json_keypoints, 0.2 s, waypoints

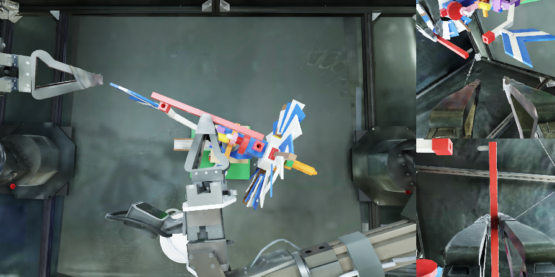R 55 4 353, 99 13 -8, 7 9 99, 7. L 112 163 361, 1 -81 -58, 31 56 -77, 25. Camera 2 -4 694, 9 2 -100, 1 -100 -2
{"right": {"points": [-63.9, -12.1, 362.4, 53.8, 2.8, 339.5, 55.6, 5.3, 366.8]}, "left": {"points": [110.9, 260.3, 431.5, 118.8, 175.5, 344.0, 104.9, 150.3, 378.8]}}

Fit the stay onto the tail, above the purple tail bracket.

{"right": {"points": [-65.6, -9.2, 354.4, 52.6, 5.0, 336.5, 53.7, 7.1, 356.3]}, "left": {"points": [111.3, 260.2, 432.2, 119.3, 175.7, 344.4, 105.4, 150.5, 379.1]}}
